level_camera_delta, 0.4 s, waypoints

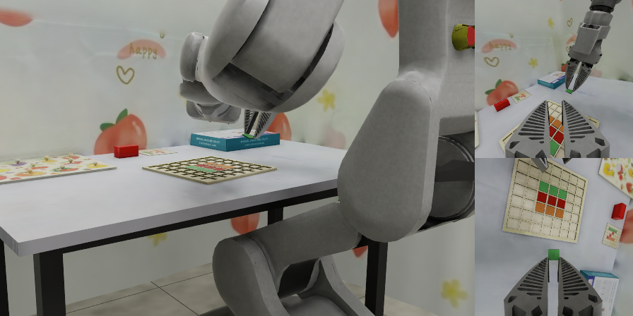R 41 156 1257, -30 94 15, -80 -34 50, 20. L -38 108 1105, 3 30 95, 99 11 -7, 29. Camera 230, 0 18 98, 100 -1 0

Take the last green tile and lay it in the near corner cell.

R500500500500500500494 L544543595494548528501
